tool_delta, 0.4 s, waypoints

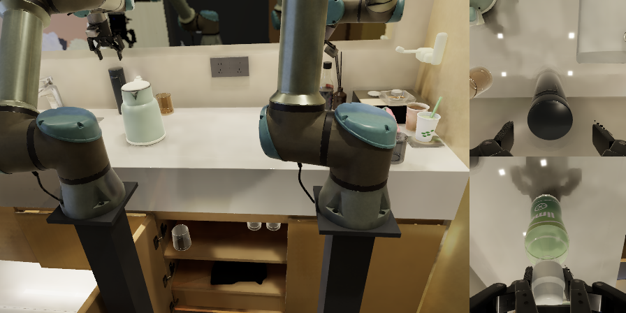R 178 354 1156, -47 87 17, -32 1 -95, 38. L -570 330 1492, 2 98 20, -99 0 12, 88. Camera 592, -3 50 87, 100 6 0

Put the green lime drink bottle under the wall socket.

R412450551529500552462 L500500501500499499501
